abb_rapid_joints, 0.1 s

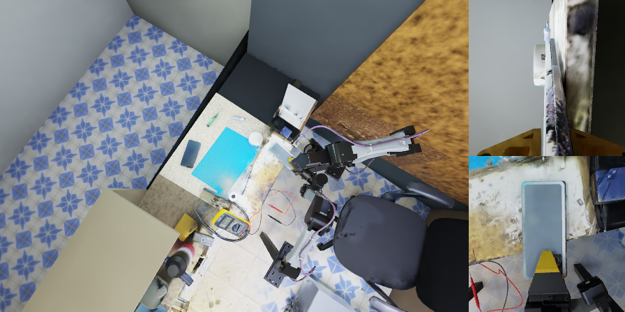R joints 42 78 69 -67 19 50, 236 -165 185, 39 -7 -92, -17 -99 0, 92. L joints -82 156 80 74 -72 88, 230 -164 7, 99 -16 -1, -1 1 -100, 10. Camera 389 137 1120, 9 -14 -99, -84 -54 0
T_ROB_R: MoveAbsJ [42.5,77.5,69.0,-66.9,18.6,49.9], vmax, fine, tool0;
T_ROB_R: g_MoveTo 91.9;
T_ROB_L: MoveAbsJ [-81.6,156.3,80.2,74.0,-72.2,88.3], vmax, fine, tool0;
T_ROB_L: g_MoveTo 10.4;

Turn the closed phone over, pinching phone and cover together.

T_ROB_R: g_MoveTo 93.0;
T_ROB_L: MoveAbsJ [-81.5,147.8,74.8,70.3,-72.0,80.2], vmax, fine, tool0;
T_ROB_L: g_MoveTo 0.0;
